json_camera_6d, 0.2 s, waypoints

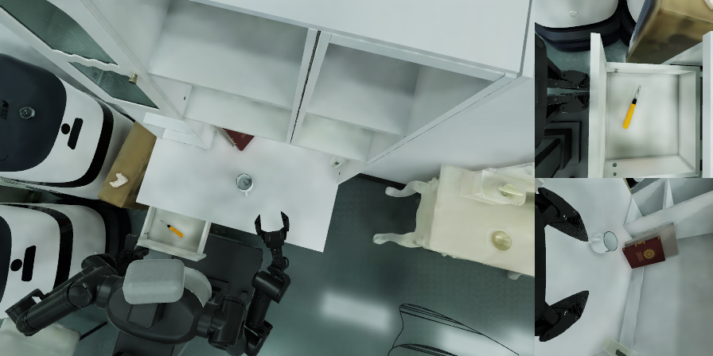R 13 154 1336, -13 -77 62, 99 -14 3, 92. L -635 370 1545, 7 -8 99, 97 26 -5, 0. Camera 1533, 0 -16 -99
{"right": {"position": [0.013, 0.154, 1.336], "rotation": [-0.065, -0.621, -0.781, 0.990, -0.140, 0.030], "gripper": 0.092}, "left": {"position": [-0.635, 0.370, 1.545], "rotation": [0.250, -0.964, -0.092, 0.966, 0.255, -0.048], "gripper": 0.000}}

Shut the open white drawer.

{"right": {"position": [-0.023, 0.140, 1.365], "rotation": [-0.069, -0.574, -0.816, 0.980, -0.192, 0.053], "gripper": 0.092}, "left": {"position": [-0.624, 0.320, 1.551], "rotation": [0.241, -0.952, -0.189, 0.966, 0.254, -0.047], "gripper": 0.000}}
